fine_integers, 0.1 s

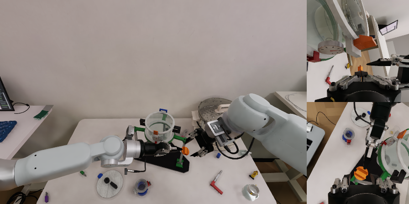R 434 -146 293, 18 37 -91, 88 34 31, 50. L 442 -114 278, 20 -92 -34, -19 -37 91, 2. Camera 100 -9 833, 76 2 -65, 2 -100 -1
43393,-14571,29295,-16493,-25345,-6420,4971,44225,-11412,27796,19284,-571,3234,224

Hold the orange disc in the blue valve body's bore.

43003,-15850,32738,-16518,-25437,-6553,5112,44247,-11409,27803,19278,-572,3237,0
